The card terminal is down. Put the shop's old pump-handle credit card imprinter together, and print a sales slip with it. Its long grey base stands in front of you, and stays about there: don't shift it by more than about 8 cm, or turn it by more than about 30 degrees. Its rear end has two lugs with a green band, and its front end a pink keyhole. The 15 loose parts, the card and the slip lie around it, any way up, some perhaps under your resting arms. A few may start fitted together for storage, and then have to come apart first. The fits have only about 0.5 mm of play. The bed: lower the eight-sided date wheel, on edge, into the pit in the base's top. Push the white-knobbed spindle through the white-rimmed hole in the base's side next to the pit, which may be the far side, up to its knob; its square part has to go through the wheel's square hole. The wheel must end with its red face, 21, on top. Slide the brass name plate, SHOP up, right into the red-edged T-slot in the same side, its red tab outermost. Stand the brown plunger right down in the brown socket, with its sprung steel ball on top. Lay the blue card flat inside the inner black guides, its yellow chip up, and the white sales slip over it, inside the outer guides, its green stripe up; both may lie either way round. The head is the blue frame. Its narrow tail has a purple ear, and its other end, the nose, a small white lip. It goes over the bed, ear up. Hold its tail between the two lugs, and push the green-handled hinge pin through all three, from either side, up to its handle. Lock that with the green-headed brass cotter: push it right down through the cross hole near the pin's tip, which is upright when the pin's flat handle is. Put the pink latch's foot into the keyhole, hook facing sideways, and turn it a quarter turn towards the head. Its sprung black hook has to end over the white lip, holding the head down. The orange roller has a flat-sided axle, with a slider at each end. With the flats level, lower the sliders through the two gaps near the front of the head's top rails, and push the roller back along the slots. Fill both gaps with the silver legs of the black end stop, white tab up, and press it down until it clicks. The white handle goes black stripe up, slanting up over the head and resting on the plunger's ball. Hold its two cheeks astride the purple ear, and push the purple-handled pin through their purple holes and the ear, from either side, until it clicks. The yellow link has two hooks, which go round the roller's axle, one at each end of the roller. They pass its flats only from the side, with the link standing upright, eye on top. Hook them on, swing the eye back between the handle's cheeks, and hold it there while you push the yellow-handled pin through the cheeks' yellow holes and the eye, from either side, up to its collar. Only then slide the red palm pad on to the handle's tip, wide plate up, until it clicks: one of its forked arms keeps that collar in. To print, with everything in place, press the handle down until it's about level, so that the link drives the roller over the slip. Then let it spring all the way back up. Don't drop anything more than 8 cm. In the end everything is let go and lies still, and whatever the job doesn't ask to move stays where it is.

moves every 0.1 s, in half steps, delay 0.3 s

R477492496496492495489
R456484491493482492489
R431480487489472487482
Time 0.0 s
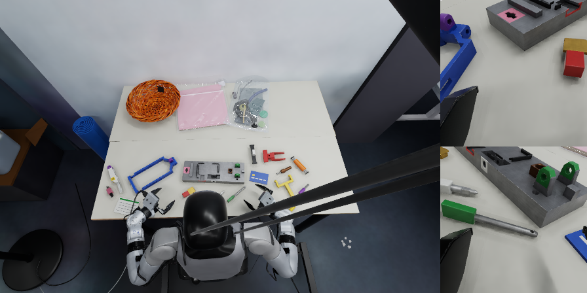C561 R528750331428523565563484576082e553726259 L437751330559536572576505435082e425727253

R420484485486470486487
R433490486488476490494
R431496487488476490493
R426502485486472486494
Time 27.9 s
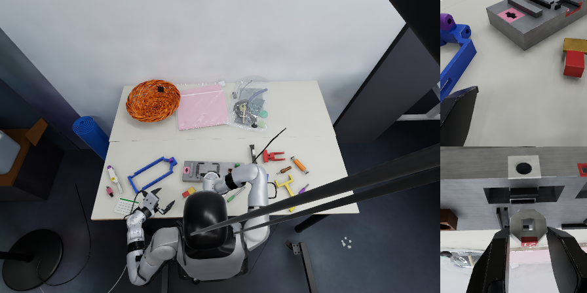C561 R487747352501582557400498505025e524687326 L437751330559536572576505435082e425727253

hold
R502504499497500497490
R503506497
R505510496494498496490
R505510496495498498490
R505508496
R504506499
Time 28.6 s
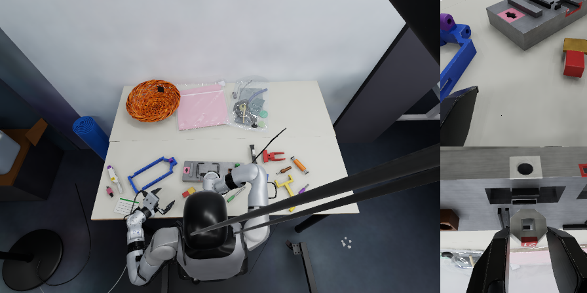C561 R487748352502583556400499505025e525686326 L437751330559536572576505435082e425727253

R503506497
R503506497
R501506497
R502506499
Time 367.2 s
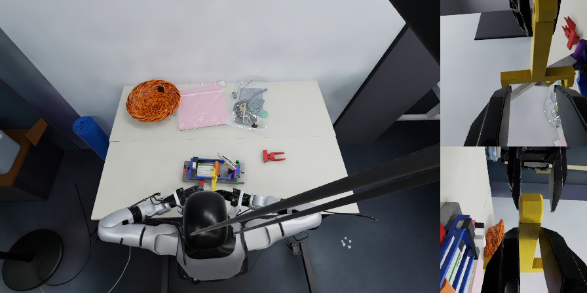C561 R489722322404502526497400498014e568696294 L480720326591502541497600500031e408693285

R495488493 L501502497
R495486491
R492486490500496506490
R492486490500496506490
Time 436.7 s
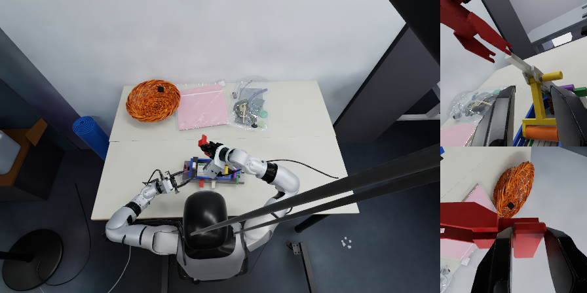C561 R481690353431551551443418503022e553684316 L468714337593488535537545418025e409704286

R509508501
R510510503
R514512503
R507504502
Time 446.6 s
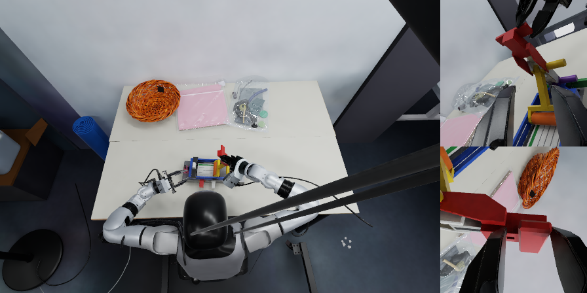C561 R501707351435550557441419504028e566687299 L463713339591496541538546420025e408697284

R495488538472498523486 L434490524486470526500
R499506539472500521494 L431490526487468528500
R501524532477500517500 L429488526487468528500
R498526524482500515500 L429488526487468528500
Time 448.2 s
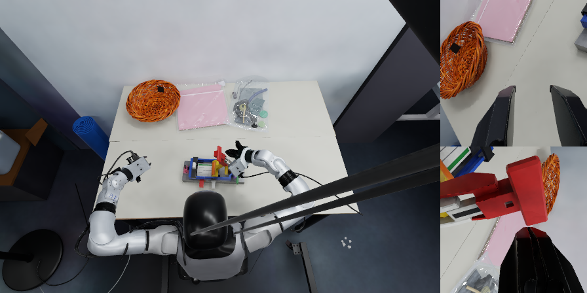C561 R502707359426551543456414526000e564690305 L423708352537555575552554434025e414671273

L472494506497490510500e492512496
L472494506497490510500e490516497
L475502503496492508500
L476512498496492506500
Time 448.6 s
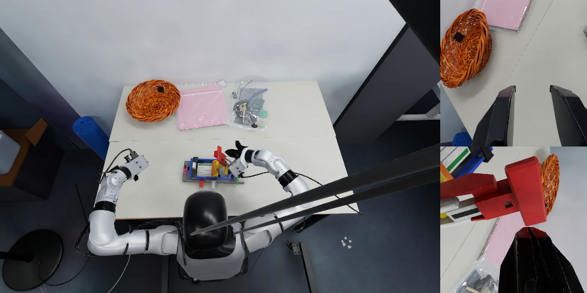C561 R502707359426551543456414526000e564690305 L421707353532557576552556436025e413672273

L485504501
L488500502
L490498502
L490498502
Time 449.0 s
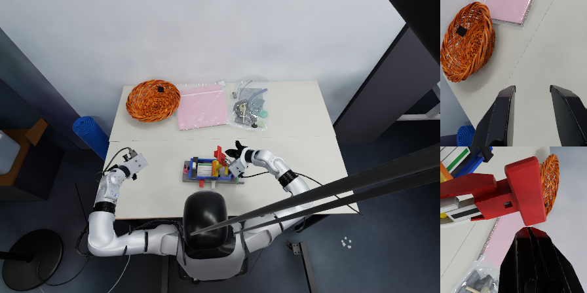C561 R502707359426551543456414526000e564690305 L419707353529559575552556436025e413673273

L492498503
L494496502
hold
hold
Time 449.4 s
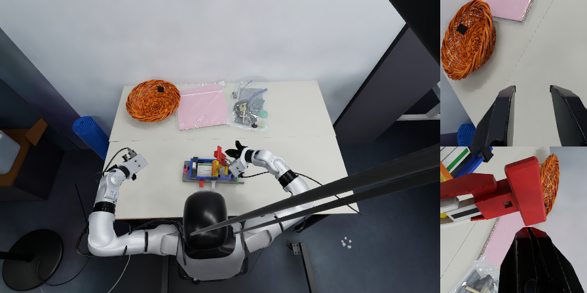C561 R502707359426551543456414526000e564690305 L418707353528559576552557437025e413673273

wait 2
R477514502501500497500
R456528501500500496500
R437542504500500487500
R436550505499500481500
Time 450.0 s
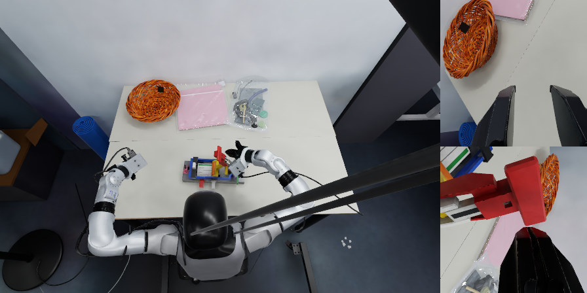C561 R500708359426551543456414525000e562691307 L418707353528559576553557437025e413673273

R456540501498500484500
R456548497498500482500
R453556500496500478500
R461550499496500482500
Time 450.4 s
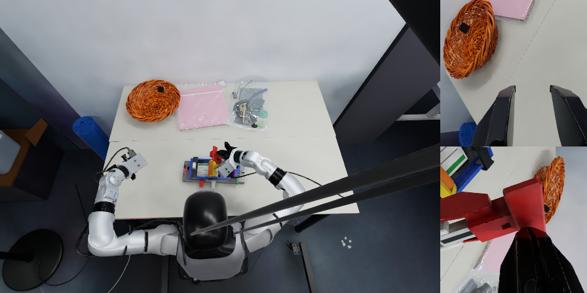C561 R490714360430556544450417525000e557694313 L418707353528559576552557437025e413673273

R468556501498500482500
R469562503499500479500
R475556501499500481500
R483550500500500483500
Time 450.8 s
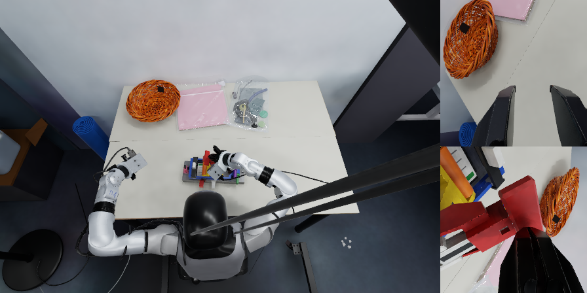C561 R483720360434561543444421526000e552697317 L418707353528559576552557437025e413673273

R485546501499502485500
R487546500499500485500
R490538502499500485500
R496526500500500489500
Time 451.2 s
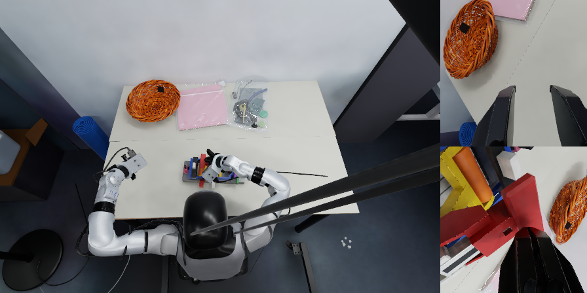C561 R478730360440568542437427527000e546699320 L418707353528559576552557437025e413673273

R497524499499500492500
R497520497500500494500
R492524496499498492500
R492524496499498492500
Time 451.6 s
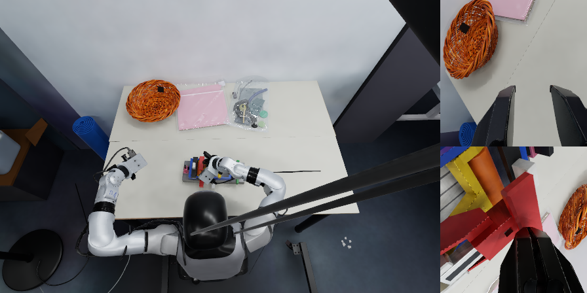C561 R477733360443570542434430527000e544701321 L418707353528559576552557437025e413673273

R495524498499498492500
R495520498502498493500
R495514498
R496510495
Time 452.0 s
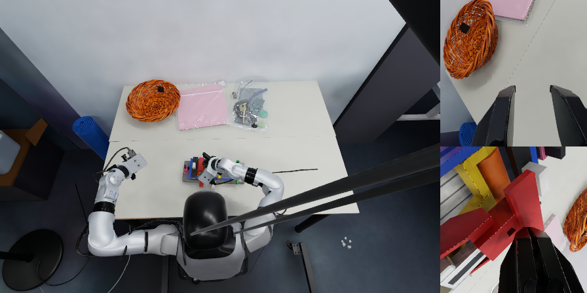C561 R476736360445572542432432528000e542701322 L418707353528559576552557437025e413673273

R496506495
R496504495
R496506495
R495504493
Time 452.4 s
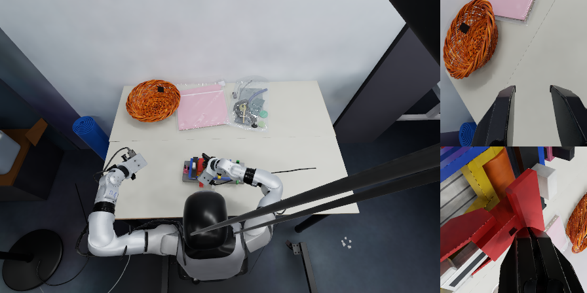C561 R476738361446573542431433528000e542702322 L418707353528559576552557437025e413673273

R496504495
R496502495
R497500497
hold
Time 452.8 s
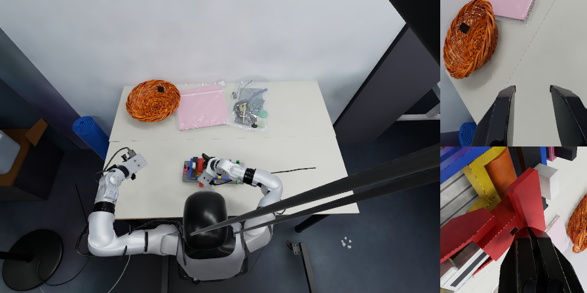C561 R476738361447573542430434527000e542702322 L418707353528559576552557437025e413673273

hold
R506472498499500509500
R514446497499500515500
R531414497501500525500
R545400496500500530500
R562396494502500533500
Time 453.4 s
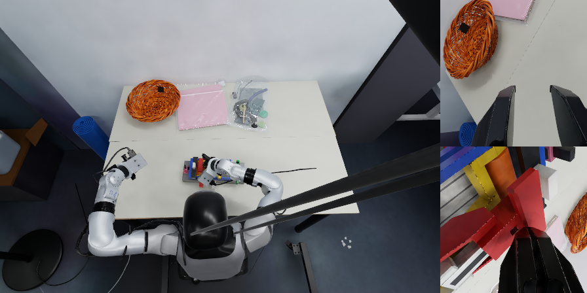C561 R478733360443570543433430526000e546700320 L418707353528559576552557437025e413673273

R569400490500498534500
R579410490501498532500
R586416490501498532500
R583442493499504520517
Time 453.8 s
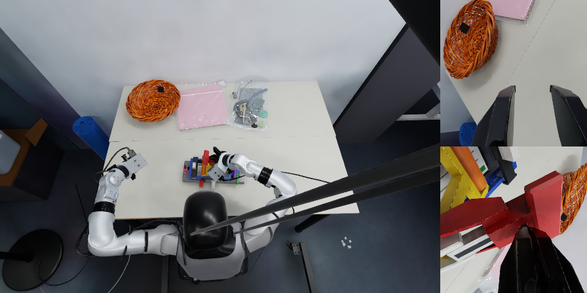C561 R489719360434561545445421526000e555695314 L418707353528559576552557437025e413673273

R577464495495510508517
R570478500494514502512
R575494502490520497518
R581504504490526495517
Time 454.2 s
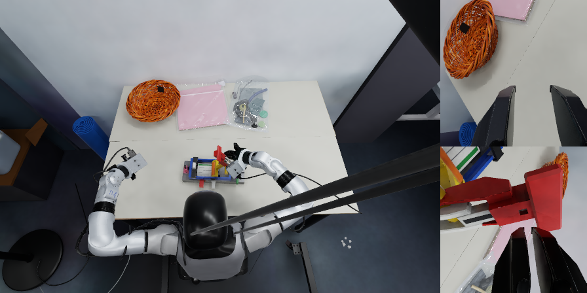C561 R504710358429555545453416528016e564690303 L418707353528559576552557437025e413673273

R581508504489528493509e514486463
R581510506489528493519e511486466
R582504508492528495518
R584502507493528494509
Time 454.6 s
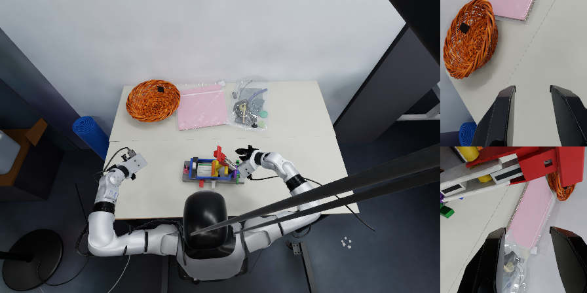C561 R517712358438561549453421540033e567686297 L418707353528559576552557437025e413673273

R585510505489528493510
R585512505489530493509
R587514504488530492505
R589514503488530492500
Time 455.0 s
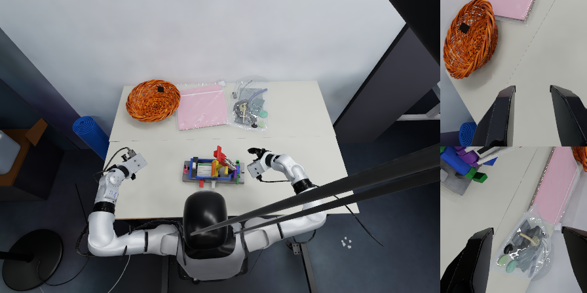C561 R530714358449567554456426551055e568683292 L418707353528559576552557437025e413673273

R591514503488530492500
R591514503488530492500
R584512501490528491500
R575510502491526493500
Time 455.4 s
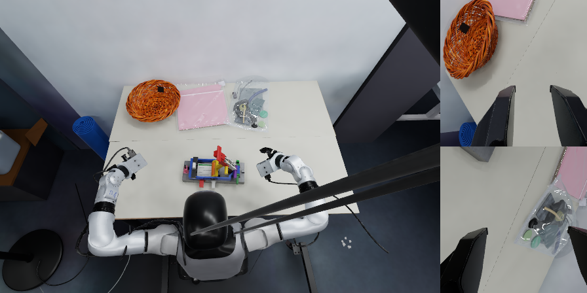C561 R546718358463575555461434564059e568681289 L418707353528559576552557437025e413673273

R566508499493522494500
R558506500495520493500
R544504499496516495500
R540502500496514495500
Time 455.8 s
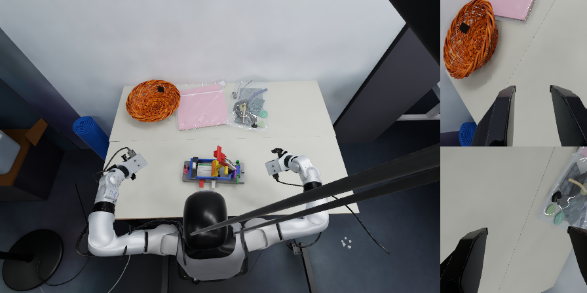C561 R556720358473579555466439571059e568681289 L418707353528559576552557437025e413673273

R537502501497512497500
R534500500497512497500
R532498501499512496500
R532498501499512496500
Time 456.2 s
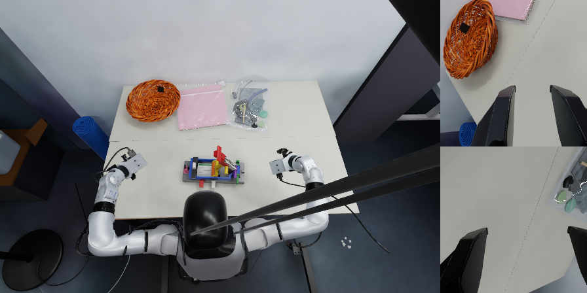C561 R560722358477581554468441575059e568681289 L418707353528559576552557437025e413673273

R534498500499512496500
R527498498499510496500
R521496499501508497500
R517496500
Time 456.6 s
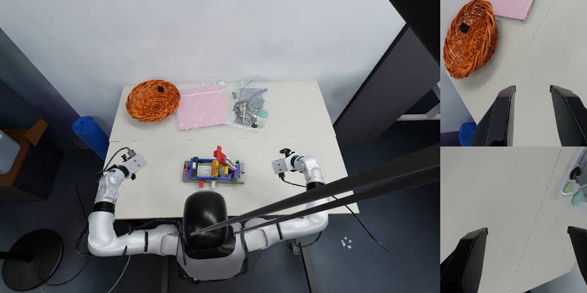C561 R562722358479582553470443576059e568682290 L418707353528559576552557437025e413673273

R515494501
R515494499
R515494499
R511496500
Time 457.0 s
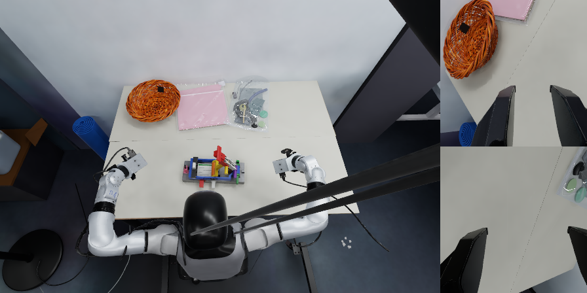C561 R563722358480582554470443576059e568681290 L418707353528559576552557437025e413673273

R507498502
R504498500
hold
hold
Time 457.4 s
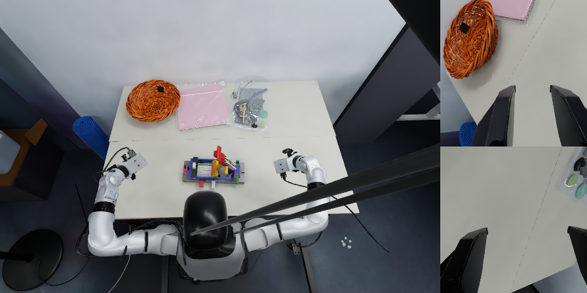C561 R565722358482582554471443577059e568681289 L418707353528559576552557437025e413673273

hold
hold
hold
hold
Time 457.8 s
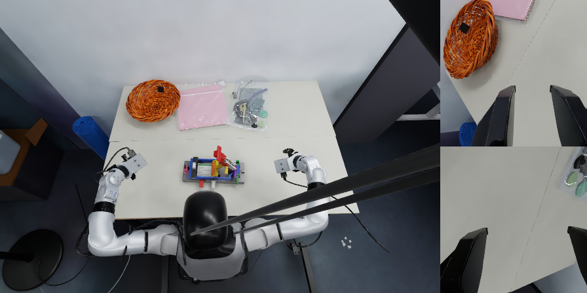C561 R565722358482582554472443577059e568681289 L418707353528559576552557437025e413673273

hold
hold
hold
hold
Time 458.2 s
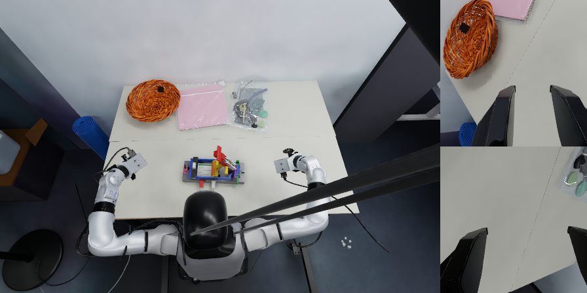C561 R565722358482582554472443577059e568681289 L418707353528559576552557437025e413673273

hold
hold
hold
hold
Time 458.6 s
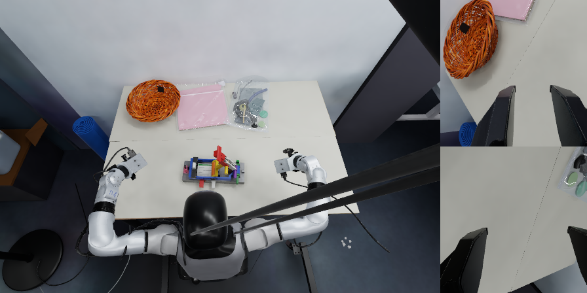C561 R565722358482582554472443577059e568681289 L418707353528559576552557437025e413673273

done
